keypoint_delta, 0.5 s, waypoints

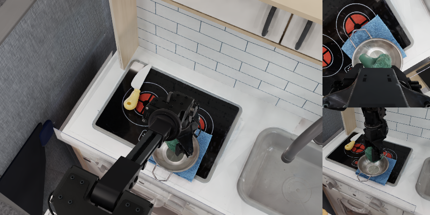R 29 772 299, -1 100 1, 46 1 -89, 41. Camera 852, 0 90 43, 100 0 0

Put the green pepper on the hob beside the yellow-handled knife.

R480498604505501494497501509
